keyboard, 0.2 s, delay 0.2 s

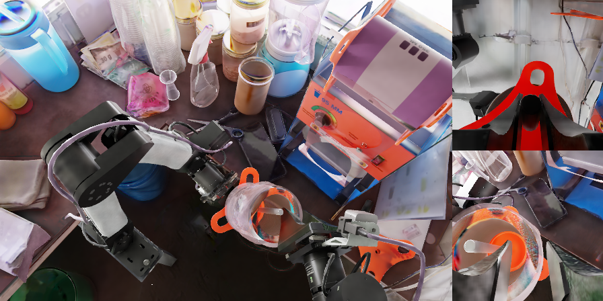R 130 598 118, -10 23 97, 92 40 1, 38. L 47 721 148, 69 35 -63, 66 3 75, 17. Camera 798, 0 92 38, 100 0 0

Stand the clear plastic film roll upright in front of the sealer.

R> d1 x1 L> x17
